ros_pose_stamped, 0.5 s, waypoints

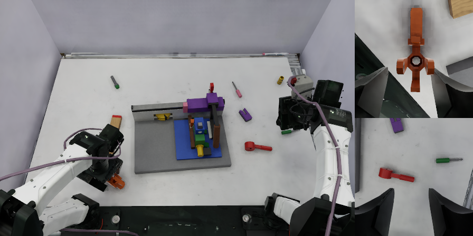R 275 -351 206, 64 12 -76, 18 -98 -1, 49. L 124 241 72, 5 19 -98, 89 -45 -4, 63. Camera -168 9 954, 52 0 -86, -1 -100 0
right_pose: {position: {x: 0.2750, y: -0.3507, z: 0.2061}, orientation: {x: -0.935, y: -0.083, z: -0.344, w: 0.034}}
right_gripper: {position: 0.0494}
left_pose: {position: {x: 0.1237, y: 0.2414, z: 0.0717}, orientation: {x: -0.848, y: -0.520, z: -0.074, w: 0.068}}
left_gripper: {position: 0.0626}

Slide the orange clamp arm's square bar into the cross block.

right_pose: {position: {x: 0.2750, y: -0.3506, z: 0.2057}, orientation: {x: -0.936, y: -0.083, z: -0.341, w: 0.034}}
right_gripper: {position: 0.0505}
left_pose: {position: {x: 0.1309, y: 0.2412, z: 0.0561}, orientation: {x: -0.845, y: -0.526, z: -0.078, w: 0.054}}
left_gripper: {position: 0.0617}
